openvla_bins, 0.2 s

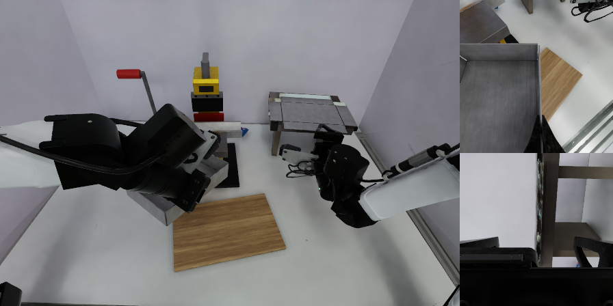R 251 -34 652, 11 -64 76, 0 76 65, 95. L -62 75 477, 37 28 89, 80 39 -46, 2. Camera 589, 1 -75 -66

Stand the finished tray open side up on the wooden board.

128 128 128 128 128 128 254 135 146 142 129 92 101 0
